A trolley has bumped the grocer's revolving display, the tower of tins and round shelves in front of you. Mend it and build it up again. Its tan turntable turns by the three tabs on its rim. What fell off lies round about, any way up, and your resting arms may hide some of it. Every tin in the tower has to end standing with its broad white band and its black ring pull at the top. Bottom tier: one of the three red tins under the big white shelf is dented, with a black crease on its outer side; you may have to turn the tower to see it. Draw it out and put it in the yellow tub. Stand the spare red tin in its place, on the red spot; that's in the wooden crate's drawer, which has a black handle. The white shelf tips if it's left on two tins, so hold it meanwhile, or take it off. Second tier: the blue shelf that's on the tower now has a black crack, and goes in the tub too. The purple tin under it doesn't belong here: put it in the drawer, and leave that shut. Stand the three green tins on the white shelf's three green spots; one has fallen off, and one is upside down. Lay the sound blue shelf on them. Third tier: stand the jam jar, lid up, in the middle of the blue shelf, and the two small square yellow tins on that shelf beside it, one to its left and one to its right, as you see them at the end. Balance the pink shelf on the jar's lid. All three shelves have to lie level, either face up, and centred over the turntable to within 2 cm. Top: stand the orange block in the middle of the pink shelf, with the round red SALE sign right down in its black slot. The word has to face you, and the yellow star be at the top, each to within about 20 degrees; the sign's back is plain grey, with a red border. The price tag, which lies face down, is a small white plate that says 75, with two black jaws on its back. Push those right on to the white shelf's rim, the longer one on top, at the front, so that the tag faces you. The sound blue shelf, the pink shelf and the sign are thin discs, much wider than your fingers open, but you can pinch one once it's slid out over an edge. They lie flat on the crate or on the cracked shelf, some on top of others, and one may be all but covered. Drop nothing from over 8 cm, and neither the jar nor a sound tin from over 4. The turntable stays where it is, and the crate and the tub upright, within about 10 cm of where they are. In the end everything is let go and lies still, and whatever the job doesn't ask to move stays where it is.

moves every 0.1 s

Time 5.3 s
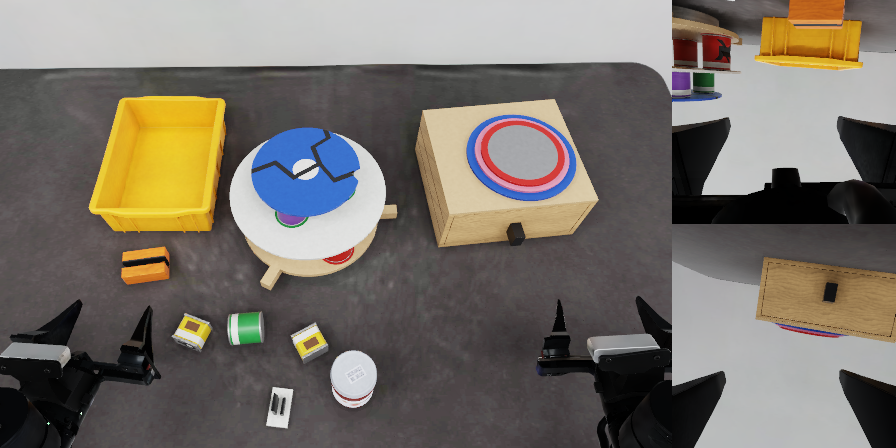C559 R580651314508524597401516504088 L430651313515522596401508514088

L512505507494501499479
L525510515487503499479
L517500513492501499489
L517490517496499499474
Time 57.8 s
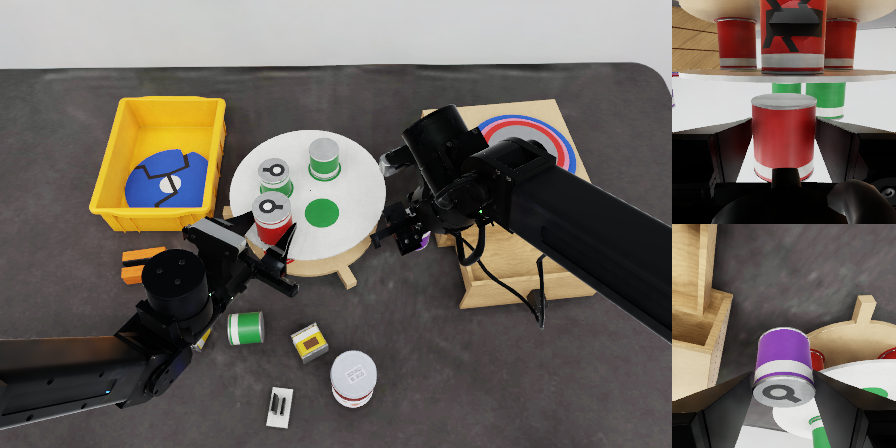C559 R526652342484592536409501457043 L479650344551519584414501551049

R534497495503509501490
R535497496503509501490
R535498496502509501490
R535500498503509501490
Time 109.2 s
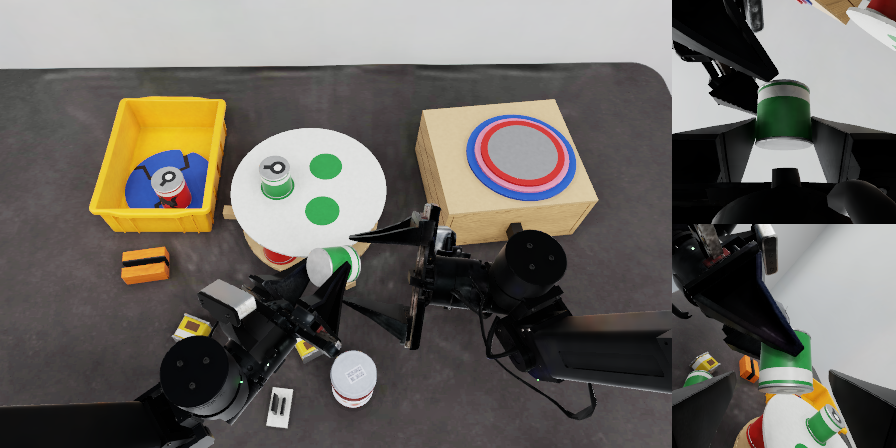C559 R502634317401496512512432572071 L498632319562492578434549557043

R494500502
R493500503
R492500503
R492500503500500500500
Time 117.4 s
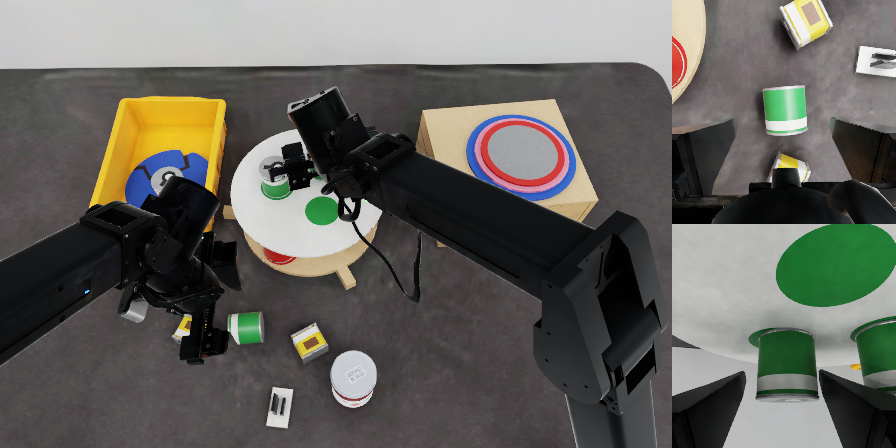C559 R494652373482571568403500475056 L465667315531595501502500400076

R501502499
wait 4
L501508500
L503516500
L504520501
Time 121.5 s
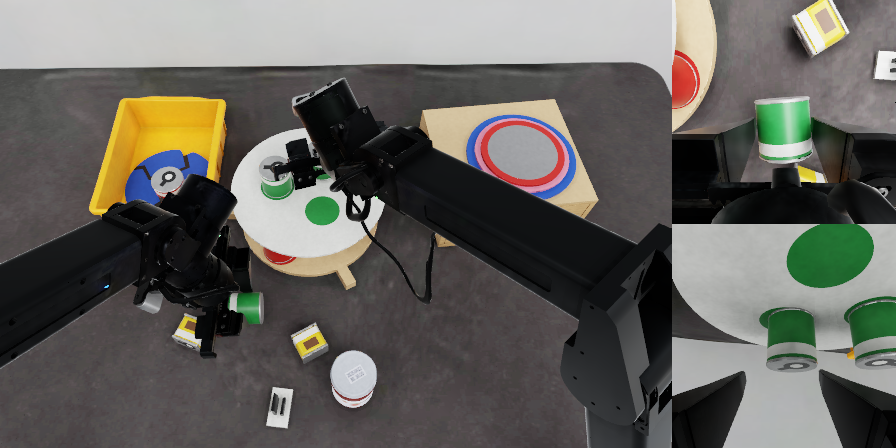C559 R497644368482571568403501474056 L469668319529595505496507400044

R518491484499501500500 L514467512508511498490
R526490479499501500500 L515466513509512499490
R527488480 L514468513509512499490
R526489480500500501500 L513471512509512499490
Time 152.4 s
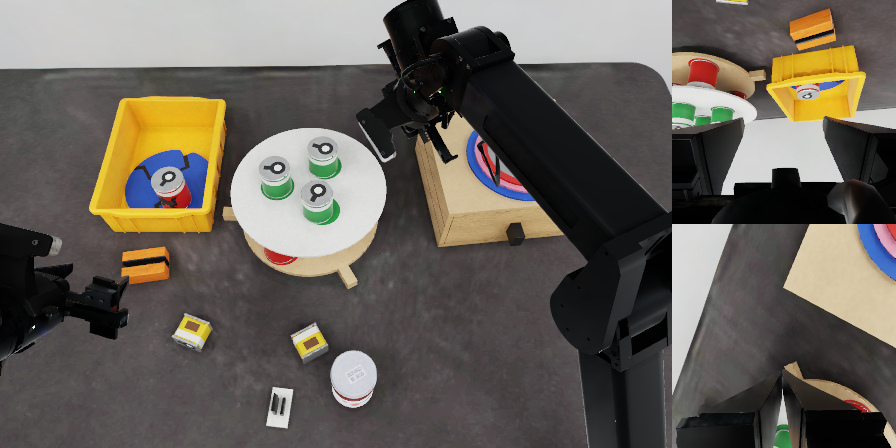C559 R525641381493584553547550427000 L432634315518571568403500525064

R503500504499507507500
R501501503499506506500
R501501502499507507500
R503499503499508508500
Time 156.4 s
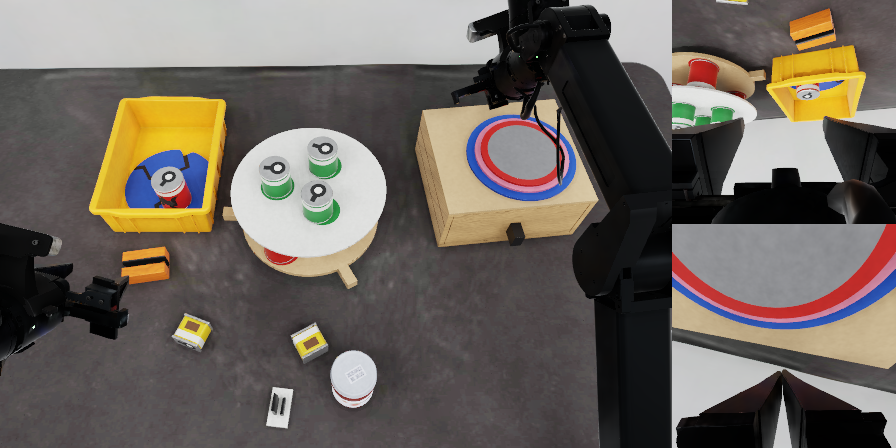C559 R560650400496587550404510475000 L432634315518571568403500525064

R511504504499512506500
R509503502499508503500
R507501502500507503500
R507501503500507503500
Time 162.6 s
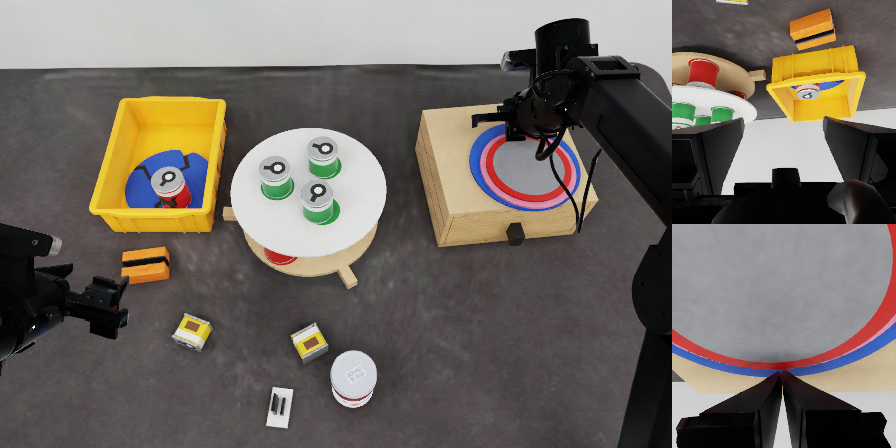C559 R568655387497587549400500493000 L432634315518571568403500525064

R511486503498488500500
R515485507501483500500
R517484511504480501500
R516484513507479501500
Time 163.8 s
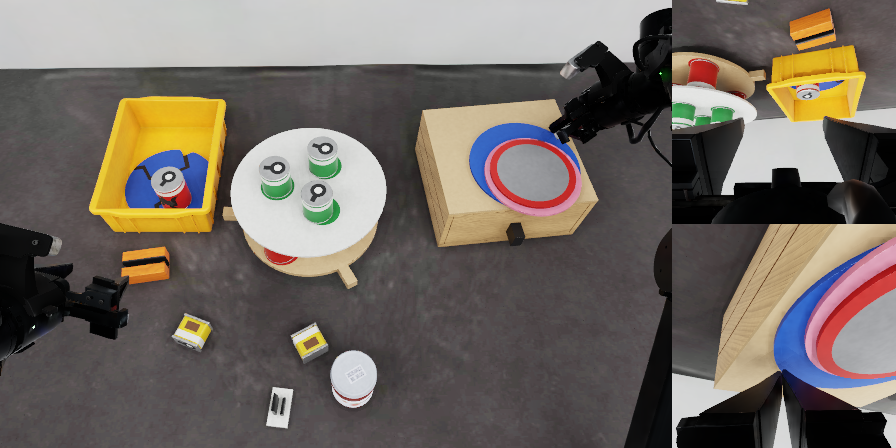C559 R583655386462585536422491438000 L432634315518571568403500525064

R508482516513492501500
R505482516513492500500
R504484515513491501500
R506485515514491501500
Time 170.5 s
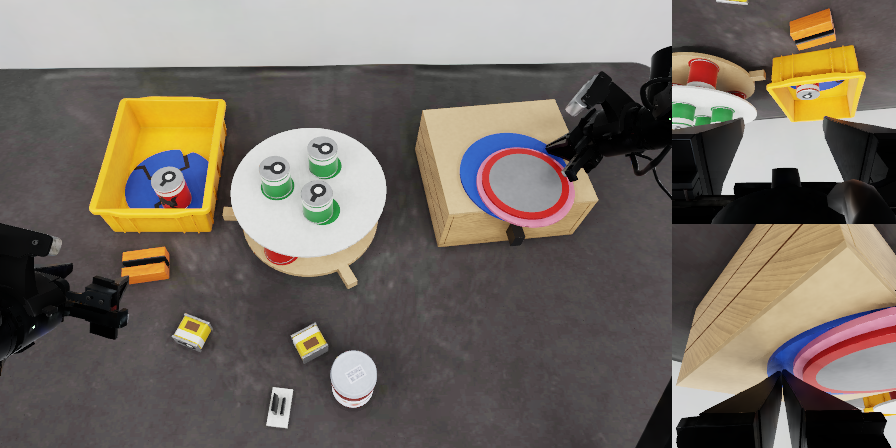C559 R579656377454579541431498427000 L432634315518571568403500525064

R499493502505499501500
R498494502505499501500
R498495502504499501500
R498495502503499501500
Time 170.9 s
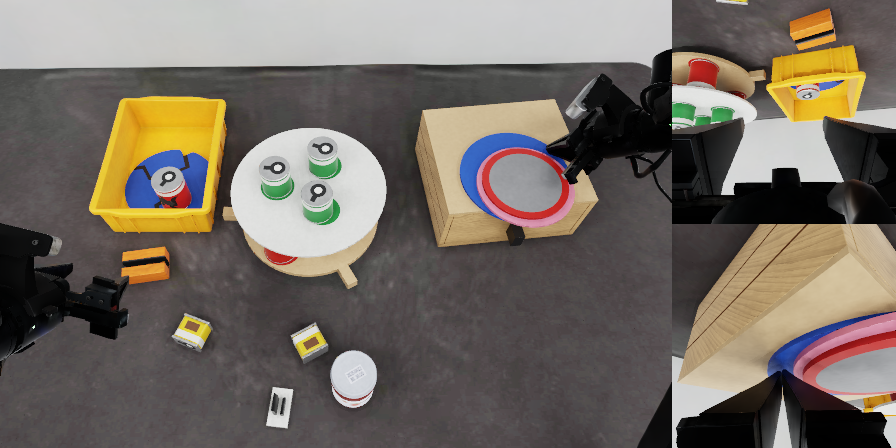C559 R580656377454578543431500427000 L432634315518571568403500525064

R498495501
R497495500
R496495499
R495495498
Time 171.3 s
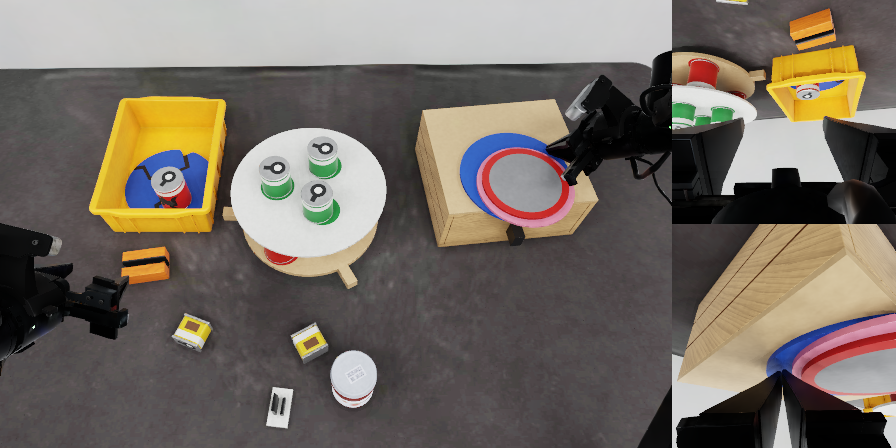C559 R579656376455578544431501427000 L432634315518571568403500525064

R494496497
R493496497
R493496496
R493496495
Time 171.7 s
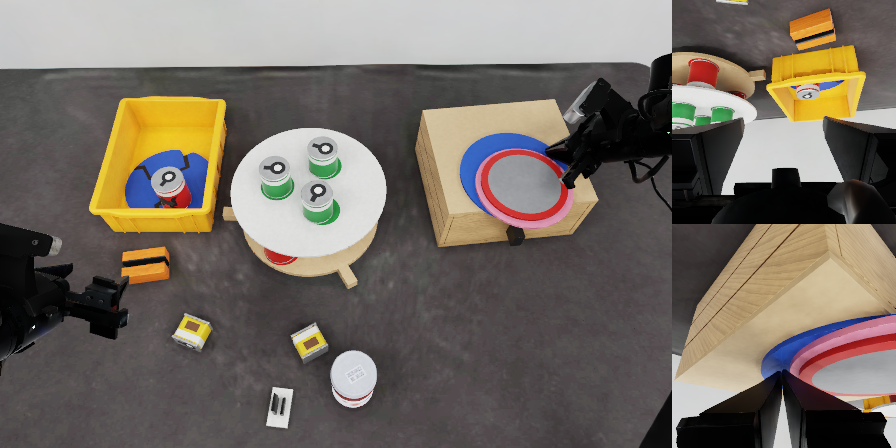C559 R579656375456578545431502428000 L432634315518571568403500525064

R492497495500498503500
R492497495500498503500
R492497495
R492497495
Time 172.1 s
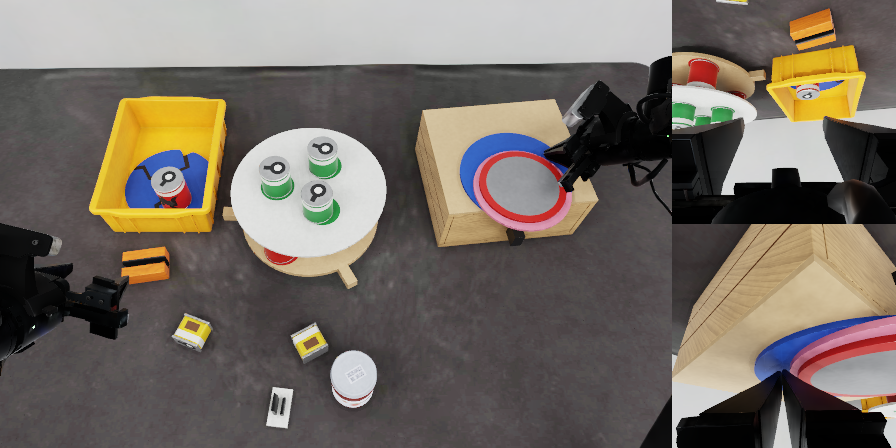C559 R578656374456578545431502428000 L432634315518571568403500525064

R493497497
R494497498
R494497498
R494497498
R494497498
R494497498
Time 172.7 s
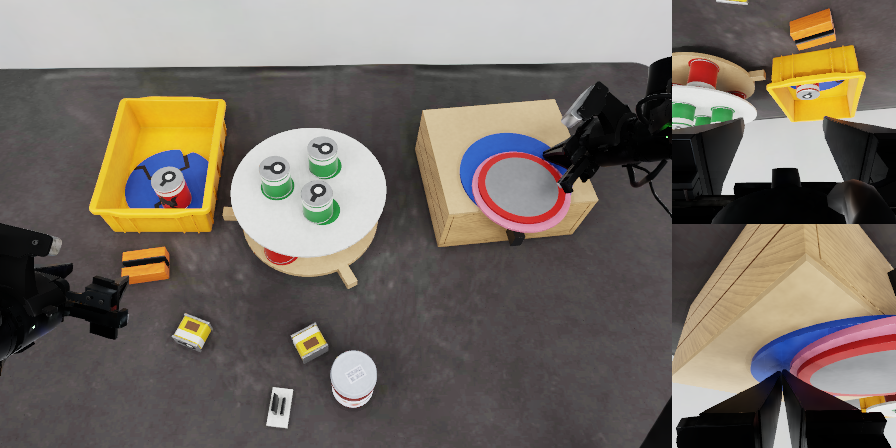C559 R578656373455577544431501427000 L432634315518571568403500525064

R495497499
R497497500
R499498501
R500497502
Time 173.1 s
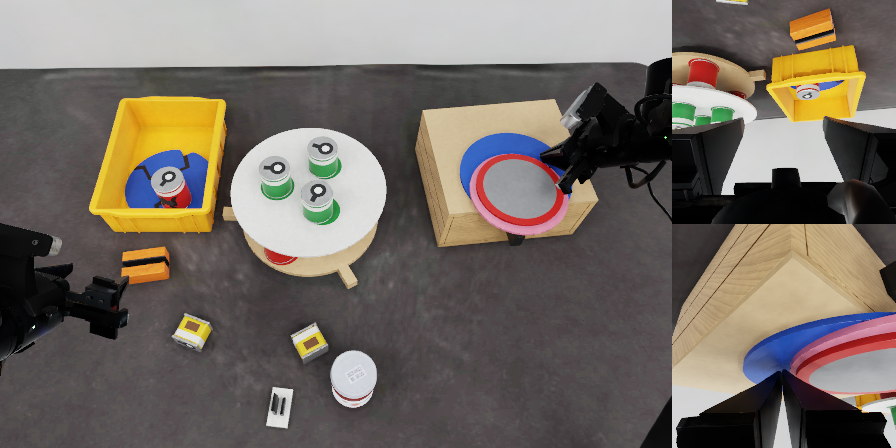C559 R576656373453577543432500427000 L432634315518571568403500525064

R501497502
R501498502
R501498502
R501498502
R500498502
R500498502
R500498502
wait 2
R500496501
R501493501
R500492501
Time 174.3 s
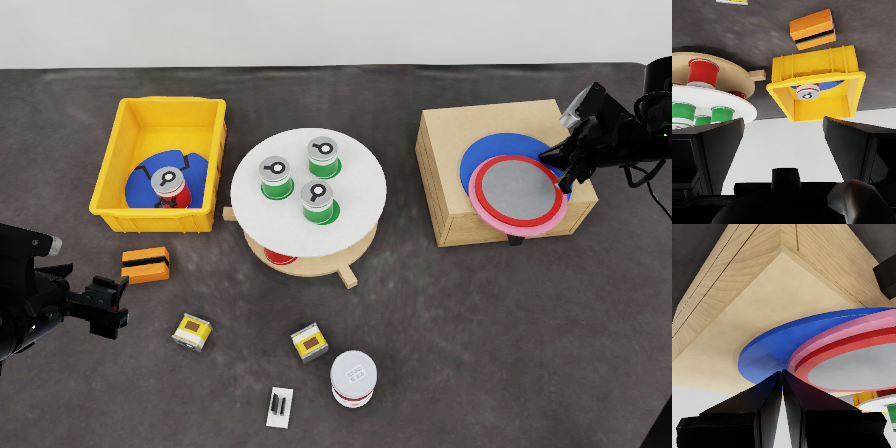C559 R576655372453577542432498426000 L432634315518571568403500525064

R500493501
R499495500
R498495498
R499498499
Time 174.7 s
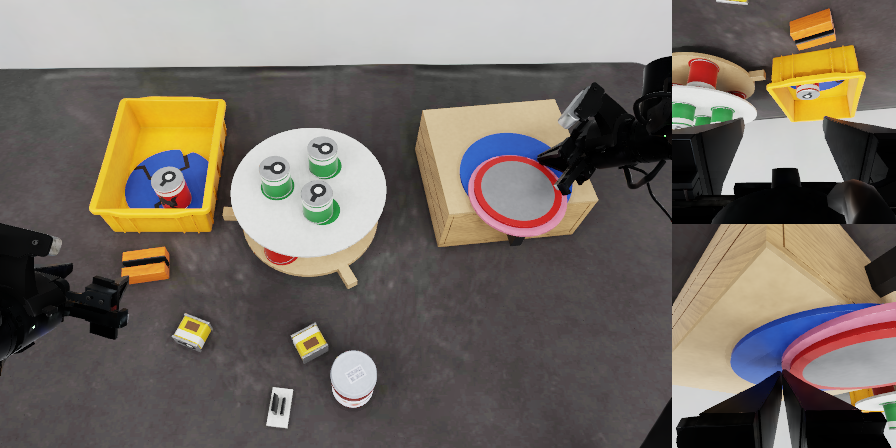C559 R575655371452578541433498426000 L432634315518571568403500525064

R501501501
R501501502
R502502502
R501502500
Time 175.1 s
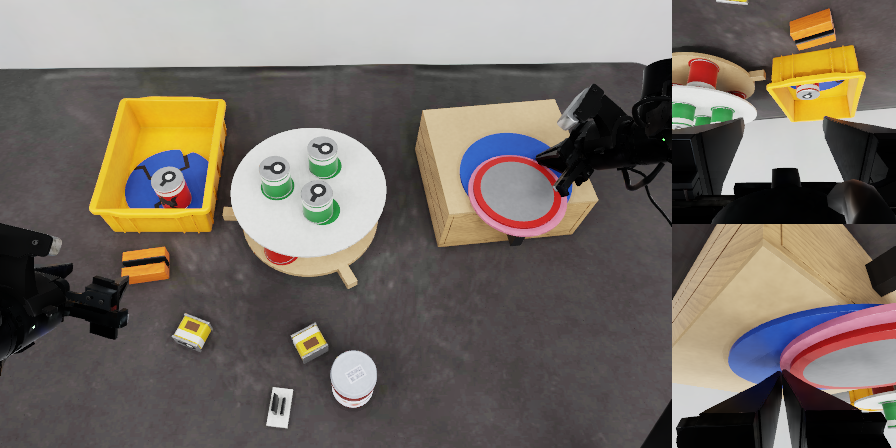C559 R574655371452576543433499426000 L432634315518571568403500525064

R501503499
R500503497
R498503495
R498502494
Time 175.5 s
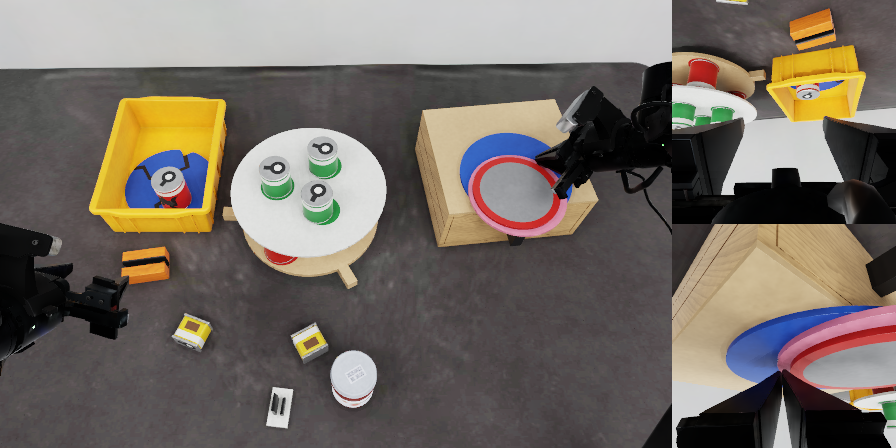C559 R574655371452576544433500426000 L432634315518571568403500525064

R498502494
R498502494
R498503494
R500503496
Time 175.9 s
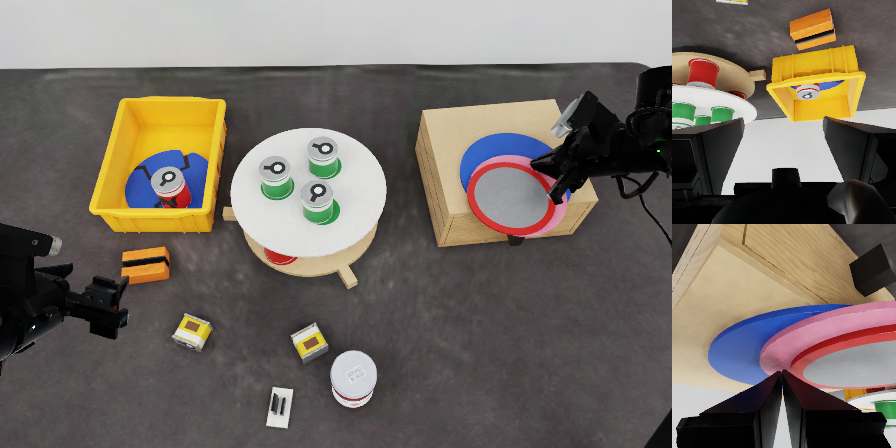C559 R572655369451576543433500426000 L432634315518571568403500525064

R502502498
R503503499
R503503499
R503503499
R503503499
R503502499
R502502499
R502502499
R502502499
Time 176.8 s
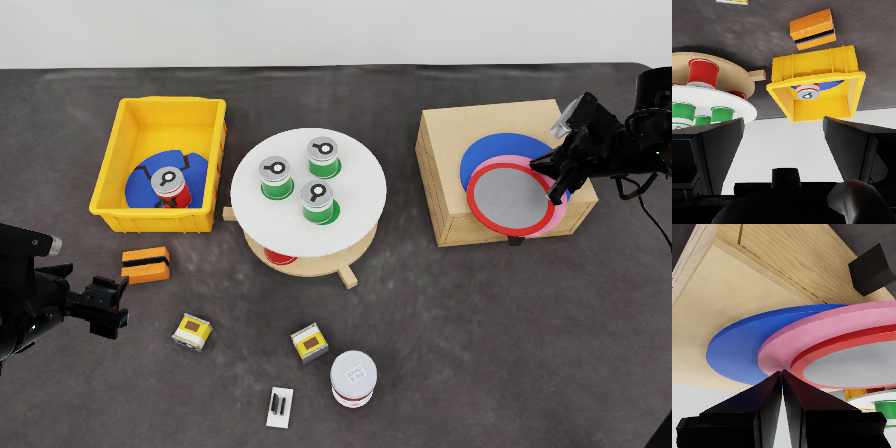C559 R571655368452576544433500426000 L432634315518571568403500525064

R502501500
R502501500
R502501500
R502501500
R502501500
R502501500
R502501500
R500501497 L513502503503507503500
R498501495 L526505506507513506500
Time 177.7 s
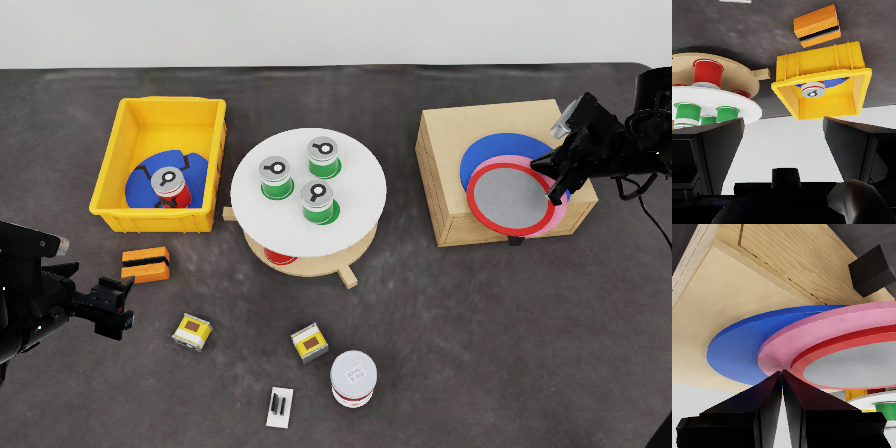C559 R572655368453576544432501426000 L435635316520570569405498531064

R496501494 L533507509510516508493
R493501493 L533506511512515509493
R491501492 L533505512512515509493
R489501491 L533506511512515509500
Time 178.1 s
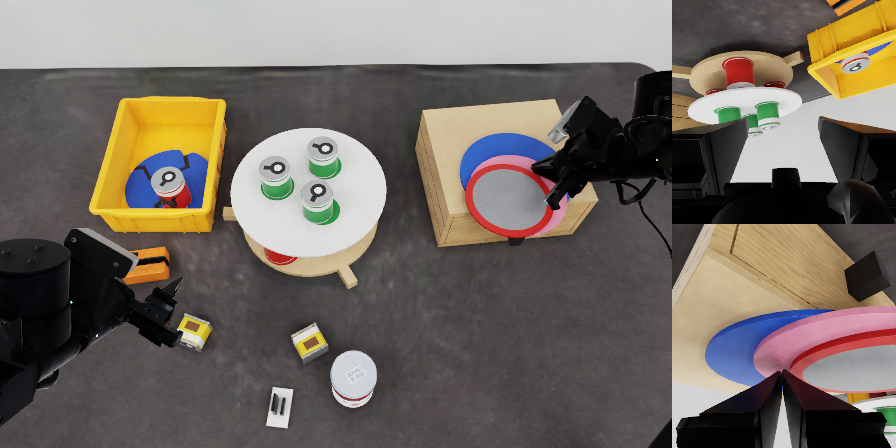C559 R572655367456577546431503428000 L449638319529563572415483549056

R488501490499499503500 L534506511513515509494
R487501490499498503500 L535505511514515509495
R488501492499498503500 L535505511514515509494
R490501494498498504500 L535505511514515508500
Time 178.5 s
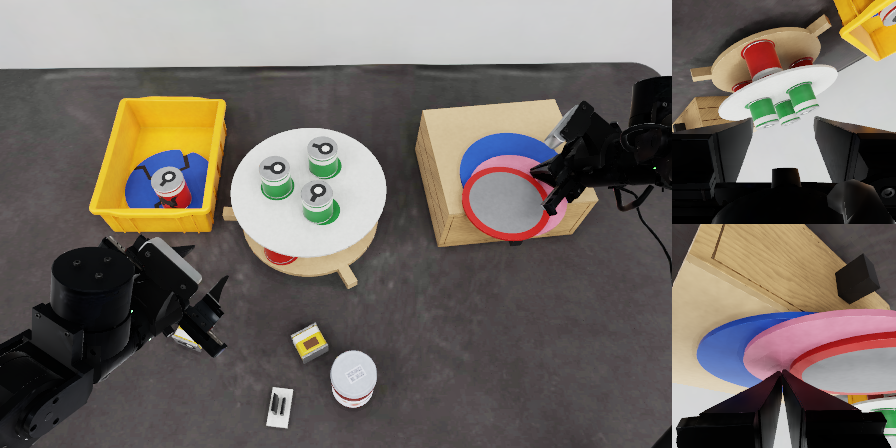C559 R571655365457577546430504428000 L462641322538556574429466562048

R491501495498498504500 L536505511515515508494
R491501495498497504500 L537504511515515508500
R491495496498497504500 L537504511516515508494
R492489497498497504500 L537504511516514507500
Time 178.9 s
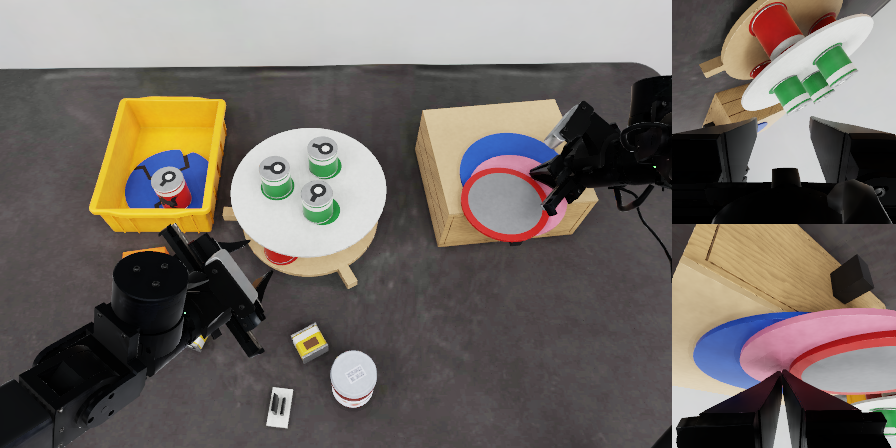C559 R571655364457578545430503428000 L475643325547548574445450567042

R494490499500498503500 L522501507511508504500
R497483502505497502500 L522501506511508504500
R499475504509496500500 L529504508513511506500
R499476505509497500500 L522505505509509505500
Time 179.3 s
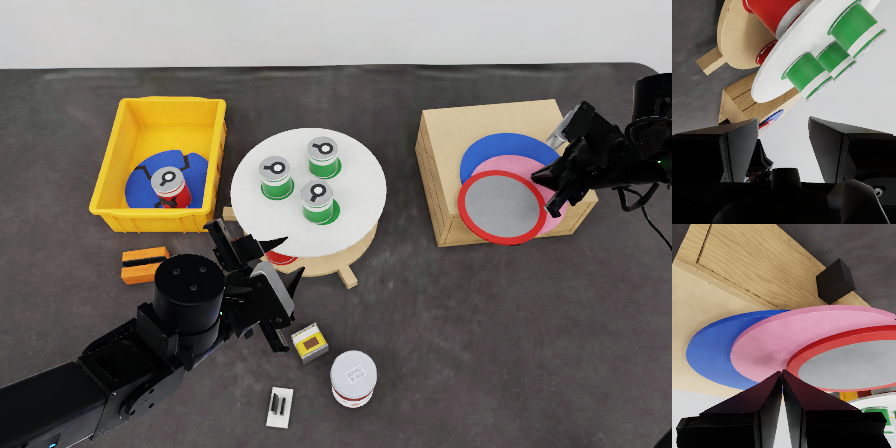C559 R570653362456580542431501427000 L486646329554541574460435565040

R501479503514496497514 L524501506511509504492
R504484499519495494506 L532501508514511504492
R503484502517495496500 L525501505510509503500
R503484504518495495500 L526499505512509502495
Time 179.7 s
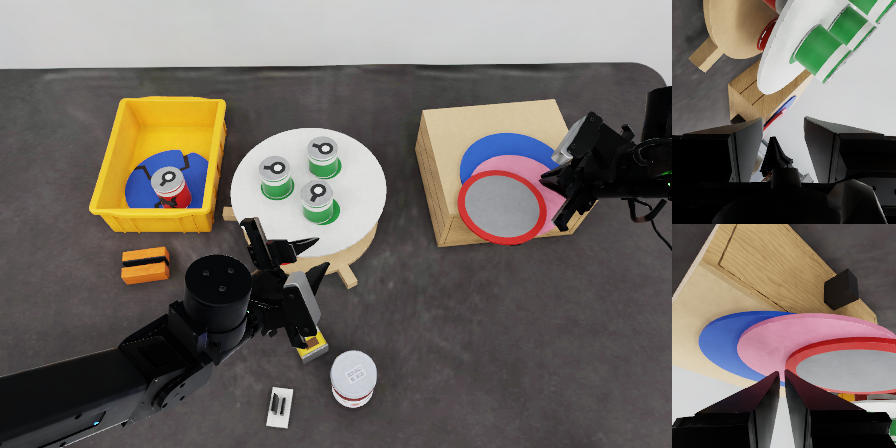C559 R573651359461577550434515426003 L495648331560535572471425560031

R503486500520495493500 L533501507514511503500
R502486502517496495505 L525503504510509503500
R503484503518495494506 L525500505512509503500
R504485500520495492505 L532502507515510504500
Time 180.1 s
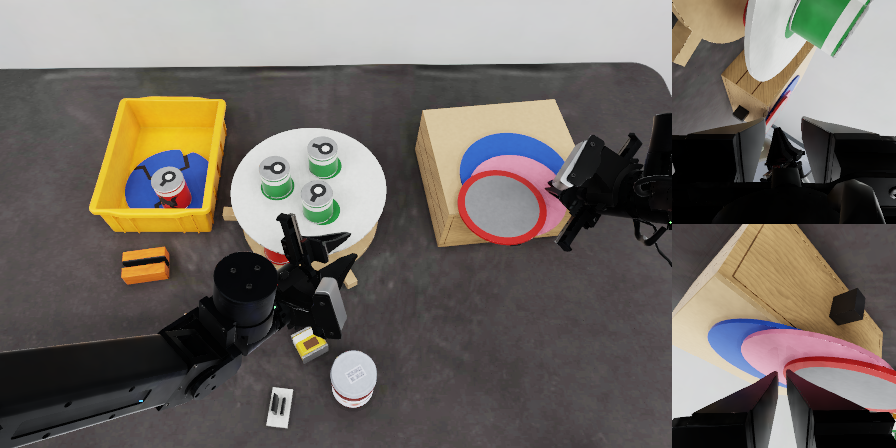C559 R575652356466573560439532427006 L505649334567527569482416551028

R502485501516496494500 L525504504511508503500
R503484503517496493500 L526503504512508502500
R504485499520495491500 L532503507514510503500
R502485501517496493500 L525505504511508503500
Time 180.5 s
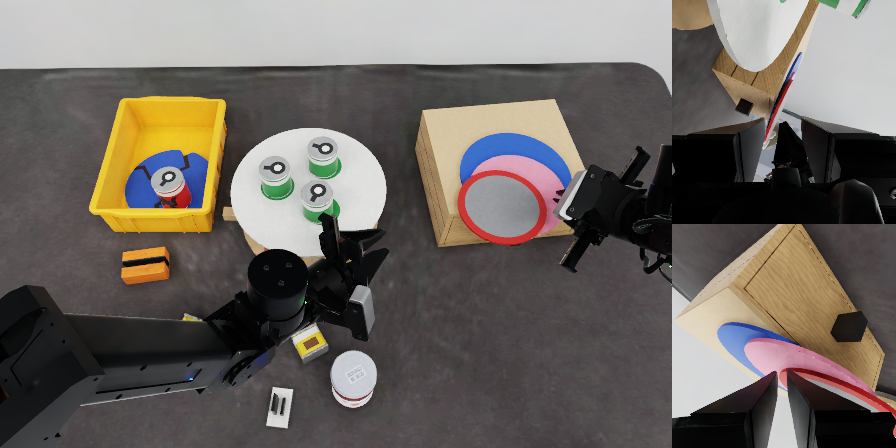C559 R577652353472567569445548431007 L516651336573520565490408539028

R502483502517496492500 L526504503512508503500
R503483499519496491500 L532506506515509503500
R502484500516496493500 L525507503511508502500
R503482501517496492506 L525506503512508502500
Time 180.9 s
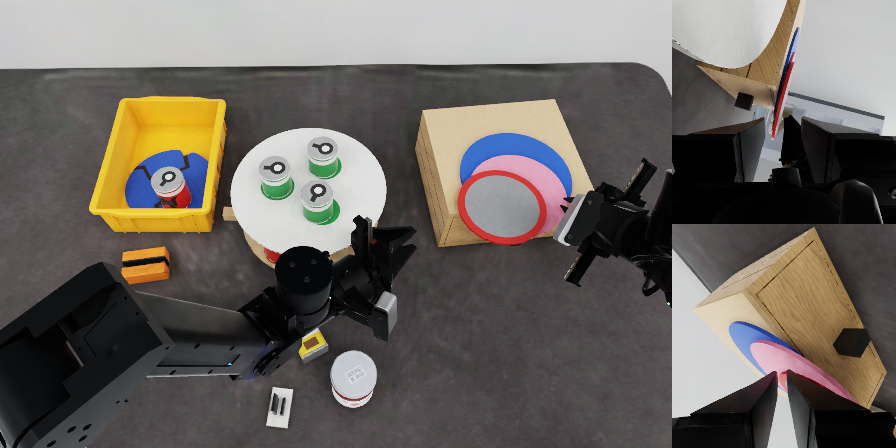C559 R579652350478560577452562438008 L526652339579512560496403525028

R503483499519496490506 L532506506515508502500
R502484500517496492500 L525508503511507502500
R502482500517496491500 L525509502511507503500
R503482498518497490500 L530508505514507502500
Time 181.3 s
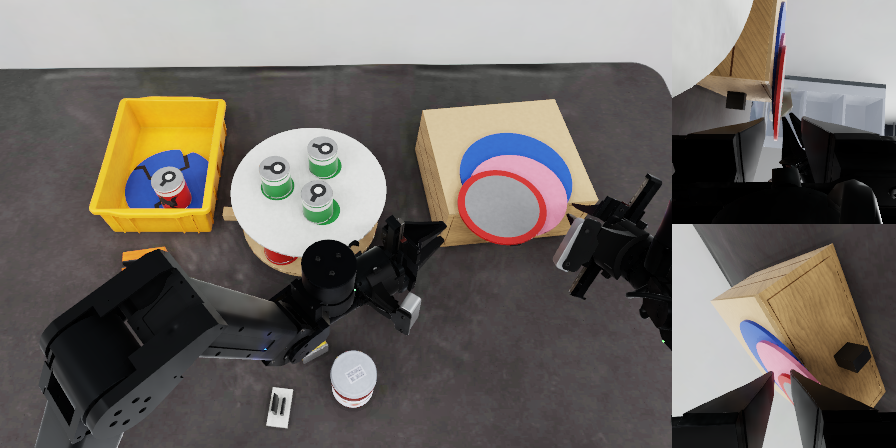C559 R581653347483552584460574446012 L537654341584504554499400508028

R502483499516497491500 L526510503512506502500
R503481498518497490500 L512509499506504502500
R504481495520498487500 L503504498
R505482493521498485506 L500504499
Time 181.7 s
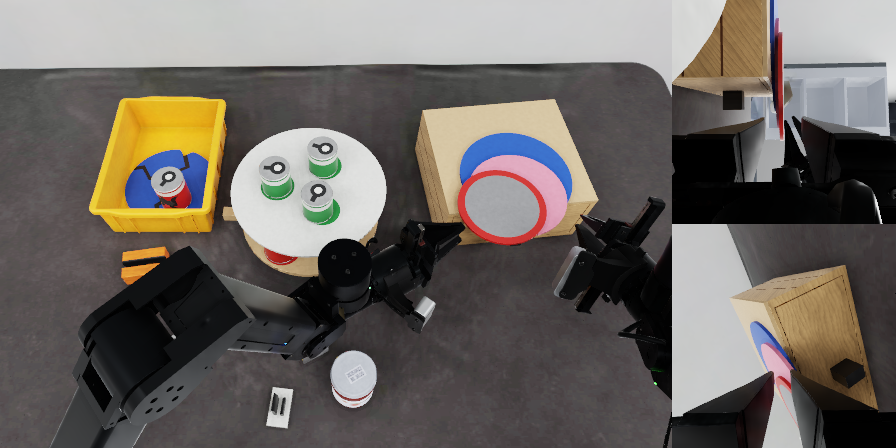C559 R584653343490541591471586458013 L541655342586500550501400500028

R506480494522499484506 L500505500
R505479495521499485507 L500505500
R504479496520499487500 L500506500
R502480497517498489500 L500505500
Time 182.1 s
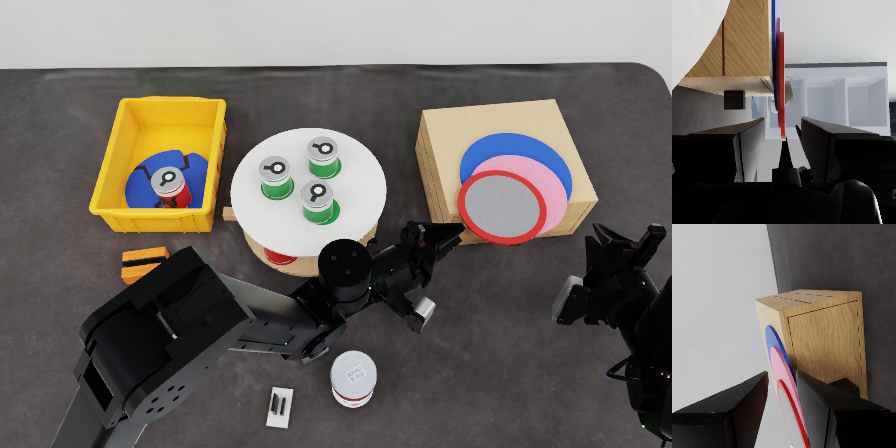C559 R587653340497527596486595473021 L542655342586501550501400500028

R500480499513498493500 L500504500
R499480499512498493509
R500483498512498493509
R501484496513499492505
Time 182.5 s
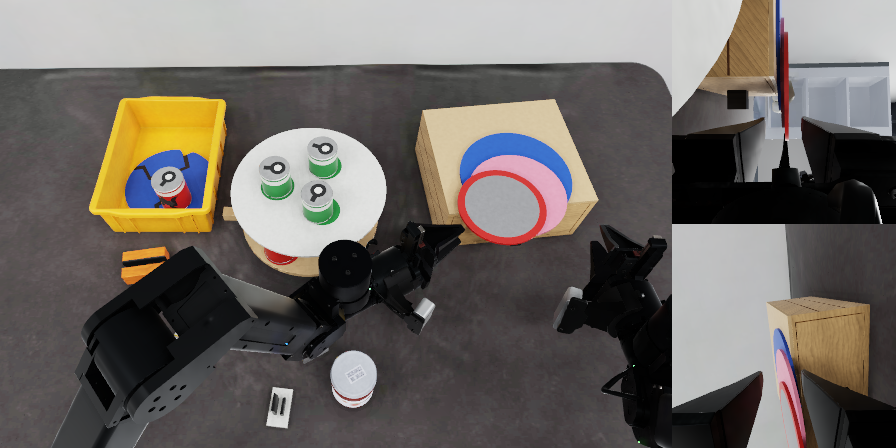C559 R588653338500520598493598480030 L541656342586501550501400500028

R500483496514499491500
R499481498512498493500
R497480501509497496500
R496483502507497498500
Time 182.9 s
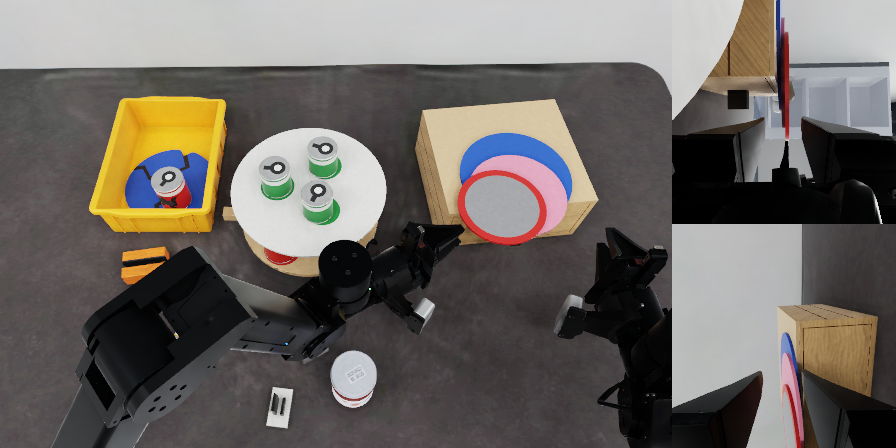C559 R589652337502514599498599486030 L541656342586501550501400500028

R495486501506497498500
R495486502506497498500
R495486502506497498500
R496490501504497499500
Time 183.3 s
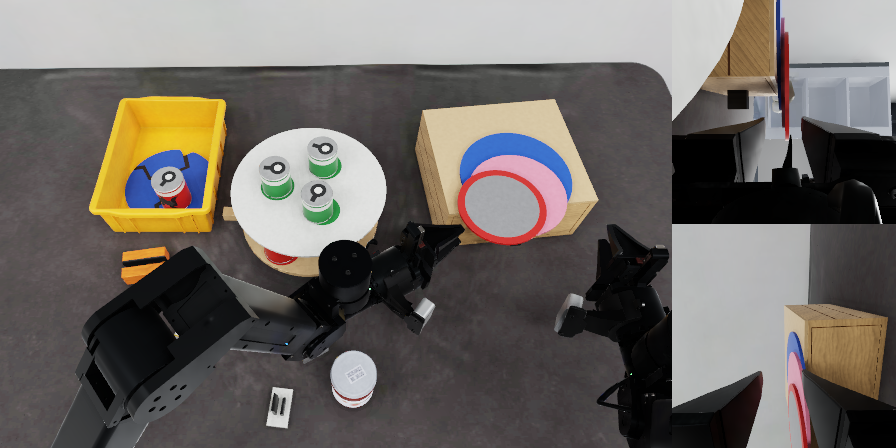C559 R589650337502510599499599490030 L541656342586501550501400500028

R497494501502498500500
R498497500
hold
hold
